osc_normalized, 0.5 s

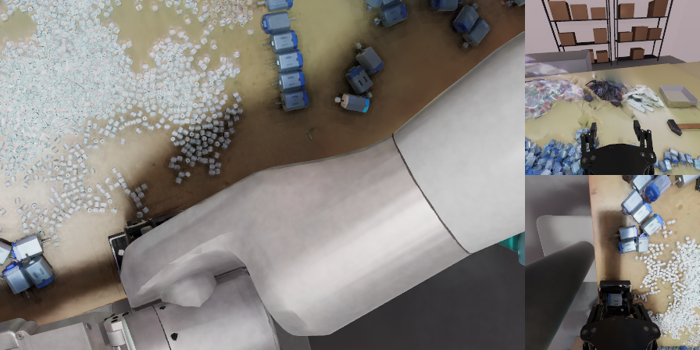R 192 45 34, 0 0 -100, 100 -1 0, 35. L 570 232 254, 96 -13 -26, -14 -99 -1, 70. Camera 346 94 694, -16 -26 -95, -27 -91 30

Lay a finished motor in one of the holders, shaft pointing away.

[-0.013, 0.040, -0.016, -0.009, 0.004, -0.017, 0.13, 0.000, 0.000, 0.000, 0.000, 0.000, 0.000, -1.00]
